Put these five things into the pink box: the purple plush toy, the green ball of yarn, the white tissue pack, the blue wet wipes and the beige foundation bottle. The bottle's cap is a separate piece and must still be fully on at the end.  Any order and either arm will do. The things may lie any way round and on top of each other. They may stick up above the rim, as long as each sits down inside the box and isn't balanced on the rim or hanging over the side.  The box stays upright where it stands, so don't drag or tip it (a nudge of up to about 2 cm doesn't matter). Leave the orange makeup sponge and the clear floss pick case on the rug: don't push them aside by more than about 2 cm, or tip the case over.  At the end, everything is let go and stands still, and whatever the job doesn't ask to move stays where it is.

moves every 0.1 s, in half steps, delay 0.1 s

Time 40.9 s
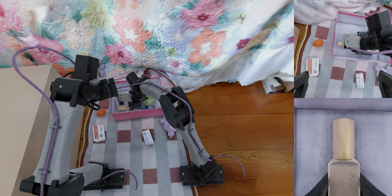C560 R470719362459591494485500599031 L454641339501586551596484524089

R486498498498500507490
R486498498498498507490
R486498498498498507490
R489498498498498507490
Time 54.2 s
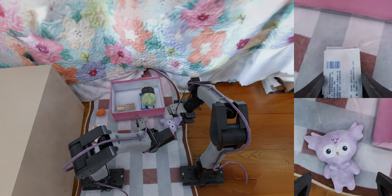C560 R535705338457589486470500595081 L492709319482583552595501532041

L484418515501506502490
L476420515499508506490
L471408521500508503490
L480416520503508500490
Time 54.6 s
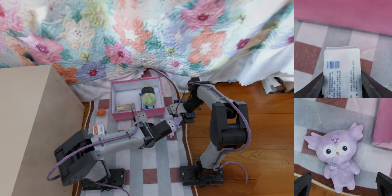C560 R535705338457589486470500595081 L488698322482583552595502531041

L478424531503510500490
L473432540500510503490
L469428555500510500490
L483434545503510498490
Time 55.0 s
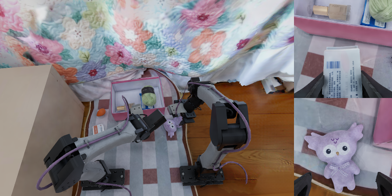C560 R535705338457589486470500595081 L483689328481584551595503530041

L487450552503512498490
L486468562503514498490
L481476582503512498490
L495478574506512495490
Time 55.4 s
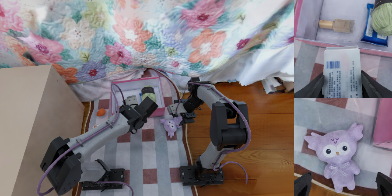C560 R535705338457589486470500595081 L476686336481585549596505528041

L504480579508514494490
L504482586510514493490
L498480601510514493490
L501478589512512493490
